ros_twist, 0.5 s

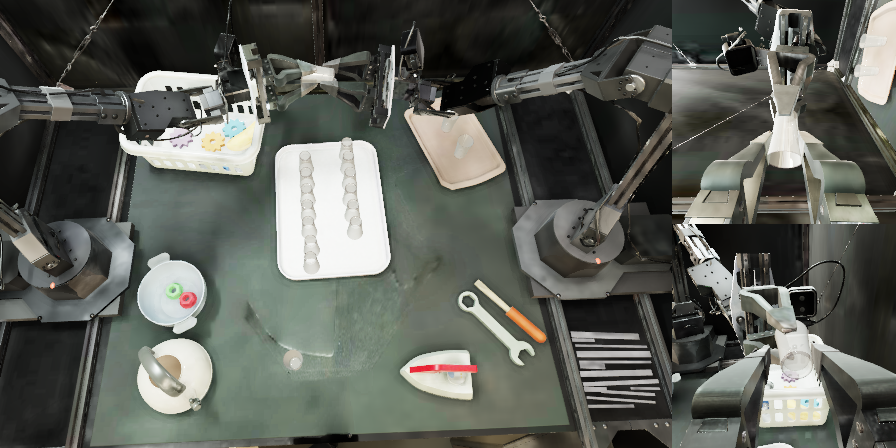R 244 -17 255, 15 97 17, 99 -15 1, 38. L 243 14 255, 32 -95 -1, -1 0 -100, 32. Camera -295 -3 842, 41 -2 -91, -5 -100 0

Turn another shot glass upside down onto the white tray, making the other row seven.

right_twist: {linear: {x: 0.001, y: 0.000, z: 0.000}, angular: {x: 0.00, y: 0.00, z: 0.00}}
right_gripper: {position: 0.017}
left_twist: {linear: {x: -0.002, y: -0.002, z: 0.001}, angular: {x: 0.00, y: 0.00, z: 0.00}}
left_gripper: {position: 0.026}
